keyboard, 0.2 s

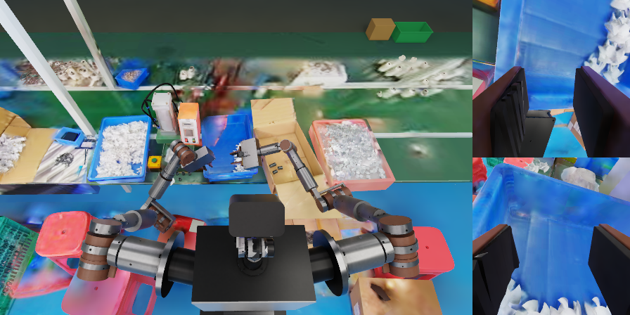R -8 1130 736, -86 51 7, -10 -30 95, 43. L -138 1129 690, 35 91 21, 86 -41 31, 27. Camera 1273, 0 84 55, 100 -1 0

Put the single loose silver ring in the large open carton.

L> a54 f21 s12 k9 q14 j5
